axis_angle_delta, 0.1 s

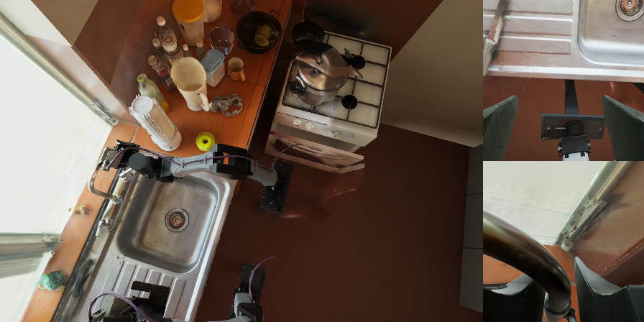R 622 -152 189, 97 -23 -1, -21 -88 44, 27. L 272 283 266, 44 3 -90, 5 -100 -1, 87. Camera 84 23 1116, 8 -26 -96, -96 -29 0

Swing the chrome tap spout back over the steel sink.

right position: 0.0 -0.1 -0.1; rotation: 0.35 0.63 -0.69 0.7; gripper: 1.6
